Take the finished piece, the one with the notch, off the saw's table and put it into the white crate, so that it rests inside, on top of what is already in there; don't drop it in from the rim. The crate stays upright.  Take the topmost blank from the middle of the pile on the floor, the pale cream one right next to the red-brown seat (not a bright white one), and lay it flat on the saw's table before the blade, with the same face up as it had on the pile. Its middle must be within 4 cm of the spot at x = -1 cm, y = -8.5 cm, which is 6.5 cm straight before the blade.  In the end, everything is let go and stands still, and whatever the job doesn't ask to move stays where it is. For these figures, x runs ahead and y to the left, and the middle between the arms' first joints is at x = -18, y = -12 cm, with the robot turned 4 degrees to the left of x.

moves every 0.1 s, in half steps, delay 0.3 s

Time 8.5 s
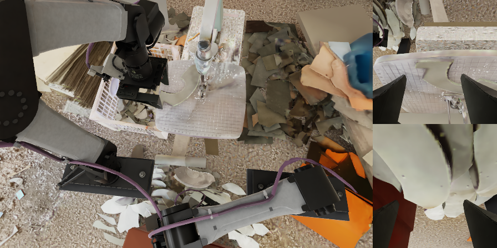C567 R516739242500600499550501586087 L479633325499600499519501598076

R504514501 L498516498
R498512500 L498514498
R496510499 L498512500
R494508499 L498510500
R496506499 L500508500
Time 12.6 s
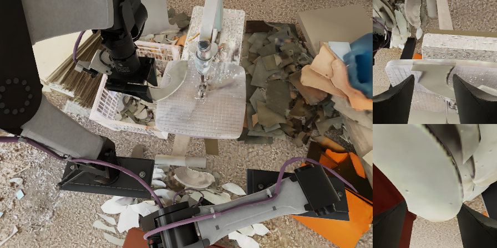C567 R515731242501600499551500586066 L471628328500600494516506599054

L497496504
hold
hold
hold
hold
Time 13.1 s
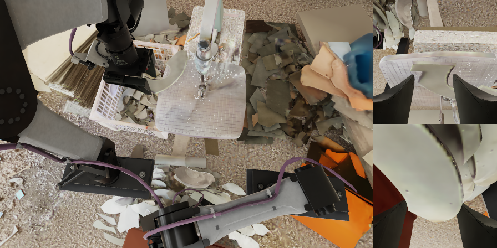C567 R515731242501600499551501586066 L470625330500600499517501599054

R499484504500508500500 L488498518502494500500
R496466507500516500500 L477498534502490500500
R492442511500528500500 L461500551504486503500
R485428513500536500500 L454508556501486504500
R486446509500532500500 L466512538497490504500
R486444511500534500500 L466512540499490504500
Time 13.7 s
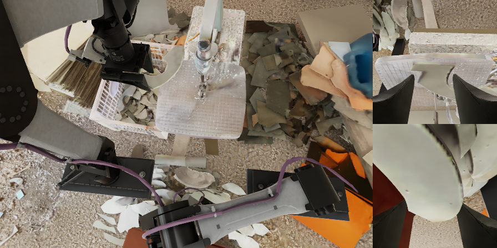C567 R515726243501600499554500584066 L467623335500600502512498599054

R491438513500538498500 L464512548500488502500
R495444513500534498500 L465512544499490504500
R482442511500538500500 L467514544501490504500
R480436510502540500500 L466514546502488502500
R482436511502540500500 L466516546502488502500
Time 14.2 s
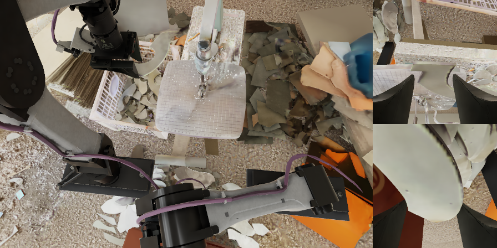C567 R512711245501600499570500572066 L459623344498600503503497600054

R473432511502542502500 L464522548501486504500
R475430513502544500500 L464528550501486504500
R477436514502542500500 L466530546501484504500
R475434511502542502500 L469538545499482504500
R477430512502544500500 L471544545500482502500
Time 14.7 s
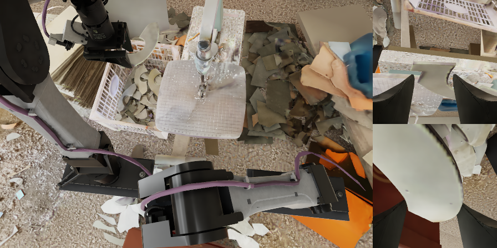C567 R510696247502600499584499555066 L453624353495600506495494600054

R482436511502542500500 L473544544500482502500
R478434510502530502500 L475552536498484502500
R484430509502520500500 L479558535498486502500
R486432509502514502500 L482560531496488499500
R484430509501510504500 L485564526494490499500
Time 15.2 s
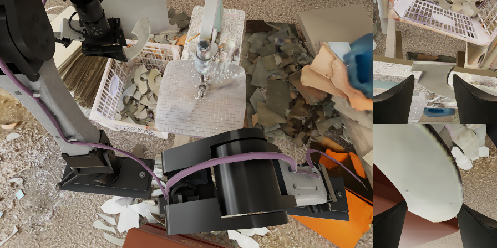C567 R507681249502600499593498536066 L447630362493600507487492599054

R490428508502508502500 L489568524496490499500
R493430507502508500500 L492568521496492499500
R485428505501506504500 L495572513494492499500
R480424506501506504500 L498574512494490499500
R470426506503506507500 L498572510496490499500
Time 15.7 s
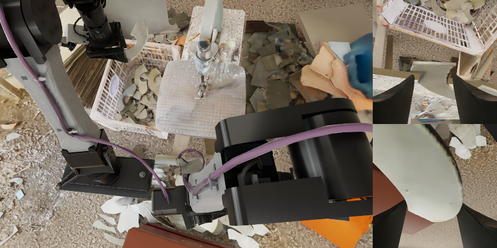C567 R507665250503600499595497532066 L445640368492600506483492598054

R464422505502506509500 L498574508494490499500
R468418506502506509500 L501578504494492499500
R470422506502506509500 L502578502492492498500
R468420508502506509500 L502578500494492499500
R469418510503504507500 L502580502494492499500
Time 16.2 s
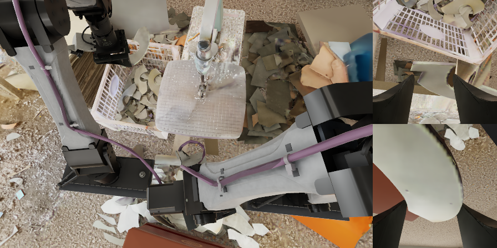C567 R508647250505600499595495532066 L445652372493600506480493598053

R469422512502504509500 L504576501494492499500
R470424527502500509500 L504582499492492498500
R478424540503496507500 L504586501494490499500
R478440538503494507500 L504574501496492499500
R479456543503478507500 L503582495494492499500
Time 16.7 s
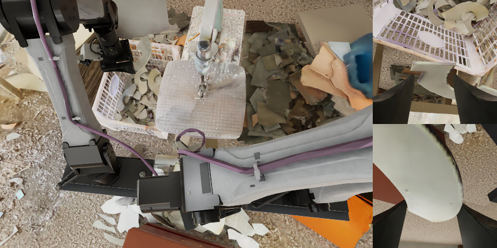C567 R507631252505600499595496530066 L445665374493600504477494597053

R486466552504462503500 L503590496494494499500
R493476568504450501500 L505604497494494499500
R493484578504444501500 L506610489492496500500
R499494587504440499500 L505608487494496499500
R502502592505438495500 L505606487496496499500
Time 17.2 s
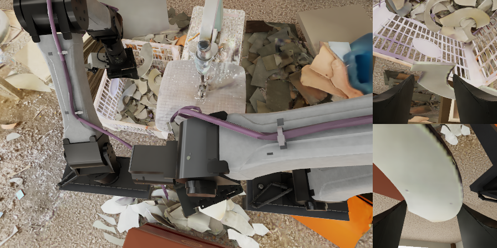C567 R507623261503600498590498544066 L444679376493600504475494597053

R504506595505436495500 L505606485494496499500
R504508595505436495500 L506606481494496499500
R503506596505436495500 L506608481494496499500
R501506598505436495500 L506608479494498499500
R498508602505436497500 L506608479494498499500
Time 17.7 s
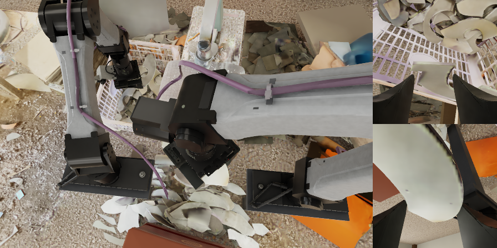C567 R509624275505600499573496568066 L444695377492600504475494597053

R498508604505436497500 L507608477494498499500
R499512600505442497500 L507608475494498499500
R498516593505446497500 L507608475494498499500
R499530587505462497500 L507608473494498499500
R499538579504474499500 L507602473494498499500
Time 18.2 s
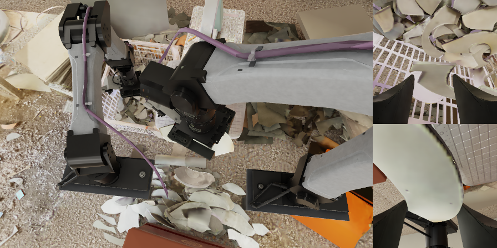C567 R512625292507600502546495589066 L444713378492600504475494597053

R498532561503486496500 L508580471494498499500
R500534541501490496500 L508568471494498499500
R497538528501494496500 L507562475
R498540522 L507560475
R506536513499498494500 L507554467494498499500
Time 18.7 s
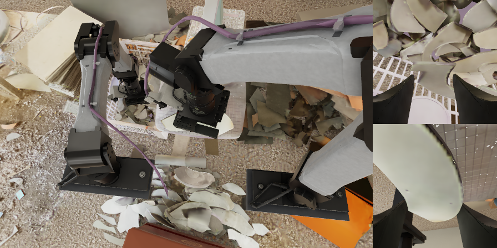C567 R513631303506600504532494595065 L444728377493600504475495597053

R509528508497500493500 L507552463492498498500
R507522505497500493500 L507548465492498498500
R507518505 L507546467494498499500
R505518505 L507546465494498499500
R505518505 L508546461492498498500
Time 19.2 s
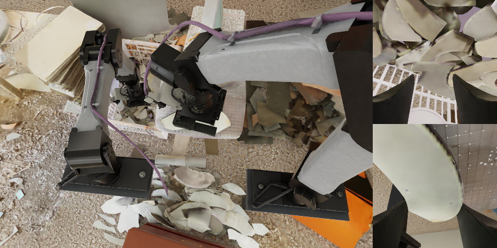C567 R512634306505600505530494595065 L444734379492600505475493596053

R505518505 L508548461492498500500
R505514505 L507542463492498498500
R503506505 L507534463492498498500
L507530463492498498500
L508528461492498498500
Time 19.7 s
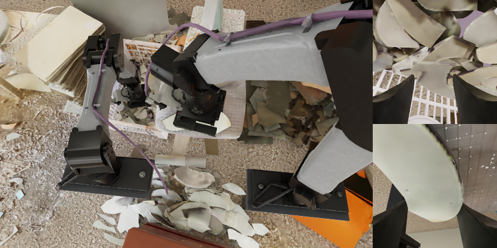C567 R513636306507600504530494595065 L444738379492600506475493596053

L508528461492498498500
L508530461492498498500
L507526463492498498500
L507516475494498499500
L506506489
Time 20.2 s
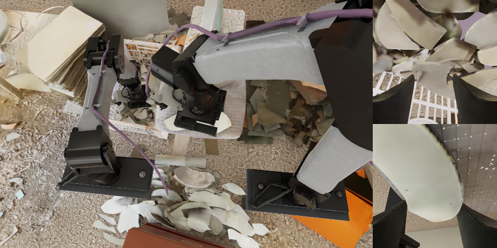C567 R513636306508600504530494595065 L444739378492600504474494596053

L505500497
L504500499
L503500496
hold
hold
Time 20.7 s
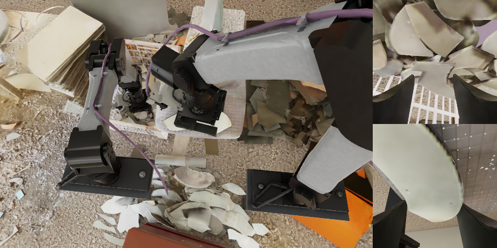C567 R513636306508600504530494595065 L445741375493600502473496596053

R498500500502500500514 L500500498500500500517
R498500500500500500511 L501500496500500500517
R498500500500500500507 L501500496498500500512
R500500498
L501498506
L501498506
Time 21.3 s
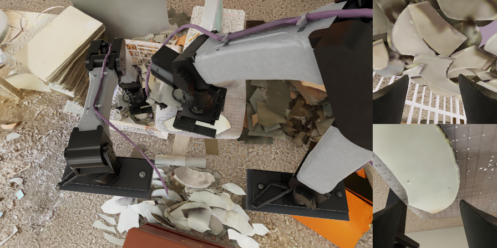C567 R513636307507600504530494595077 L445741374493600501473497596069

R500486498504500499500 L501486506502500502500
R498474498508500500500 L499472506
R505458493510500500500 L496452507501502506500
R506442489512502502500 L493428525504502509500
R522418480511502506500 L488388551509504516500
R539404469509502506500 L484360558510504520500
R542416476507502507500 L483360556510504520500
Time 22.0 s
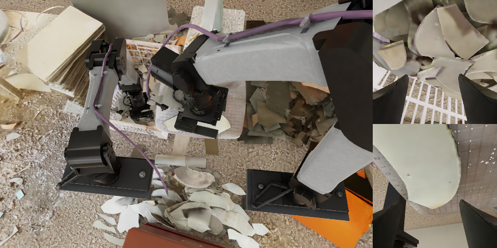C567 R515633305510599506529491595077 L446740367492600496474502597070

R540438485507502507500 L481372545508504520500
R539460489 L482392529504504519500
R547466491 L482398517502504519500
R553470492 L484396519502504519500
R555474492 L483392525504502519500
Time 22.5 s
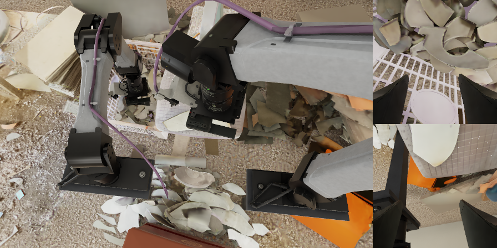C567 R522618301508599509530489595077 L445717374483599499478497597070

R538484493 L484418531507502516500
R540484492 L484426529507502514500
R547484489 L486434518504502513500
R551480490 L487432514504502513500
R538484491 L489438522508502512500
